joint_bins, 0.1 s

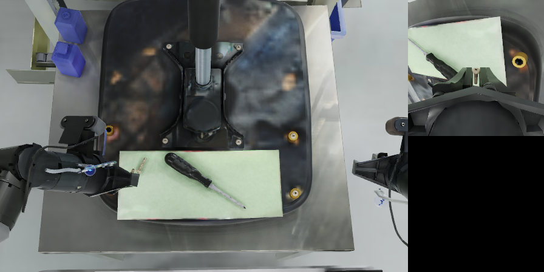R joints -7 55 -42 2 54 -2, 225 -322 127, 48 -6 -88, 12 99 1, 23. L joints -13 70 -49 -32 64 8, 204 140 114, 10 -51 -85, 19 85 -49, 8. Camera 27 3 919, 30 0 -95, -2 -100 0

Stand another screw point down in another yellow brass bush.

128 128 128 128 128 128 73 132 129 128 123 128 121 12
